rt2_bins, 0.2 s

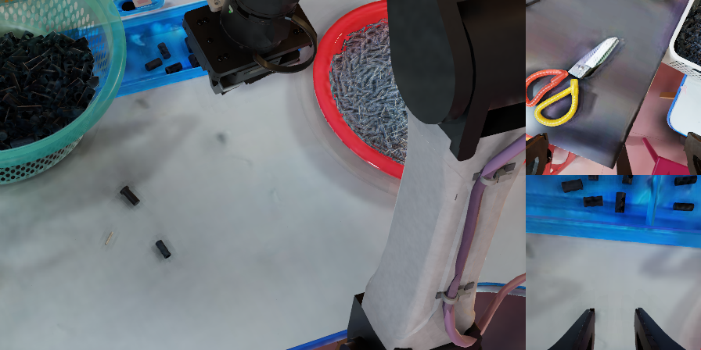R 307 -385 51, 14 -6 -99, -32 -95 1, 26. L 270 271 312, 47 0 -88, 1 -100 1, 90. Camera -16 97 765, 27 -49 -83, -74 -66 15

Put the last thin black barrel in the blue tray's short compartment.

0 111 163 127 127 123 136 182 128 128 128 128 128 128 0
